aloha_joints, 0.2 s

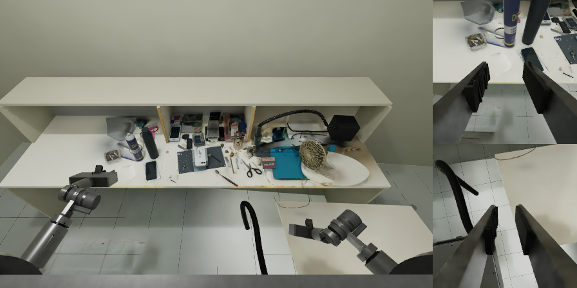R joints 89 -65 -107 -88 2 69 47, 389 -401 126, 37 -8 -93, -19 -98 1, 20. L joints 83 81 -94 -81 13 44 -19, 635 537 248, 74 2 -67, 1 -100 -1, 38. Torso joints 340. Base. Camera 62 -1 1114, 66 0 -75, 0 -100 0
[1.448, 1.419, -1.637, -1.412, 0.235, 0.767, -0.324, 0.39, 1.559, -1.129, -1.865, -1.544, 0.027, 1.210, 0.826, 0.21, 0.340, 0.000, 0.000, 0.000]

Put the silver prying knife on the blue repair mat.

[1.448, 1.419, -1.637, -1.412, 0.235, 0.767, -0.324, 0.38, 1.559, -1.129, -1.865, -1.544, 0.027, 1.209, 0.826, 0.19, 0.340, 0.009, 0.003, 0.010]
